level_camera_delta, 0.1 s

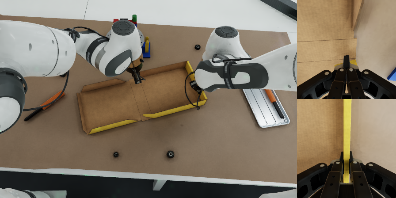R 262 808 495, 1 100 -1, 95 0 31, 10. L -23 803 552, 11 99 13, -28 -10 95, 0. Camera 837, 3 87 49, 100 -4 0

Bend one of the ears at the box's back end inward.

R498500496501502500490 L513496491500499500500
